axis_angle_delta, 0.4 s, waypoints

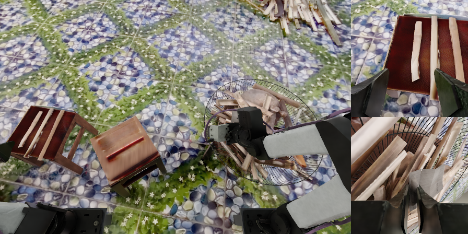R 337 -257 330, 61 10 -79, 78 9 62, 11. L 259 652 333, 96 -3 -26, -3 -100 0, 70. Camera 23 4 986, 47 -1 -88, 0 -100 2

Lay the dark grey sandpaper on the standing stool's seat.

right position: 0.4 0.5 3.9; rotation: 0.28 -0.79 -0.54 2.0; gripper: 0.0
left position: -0.2 -0.7 1.4; rotation: 0.01 -0.33 -0.94 1.1; gripper: 7.0
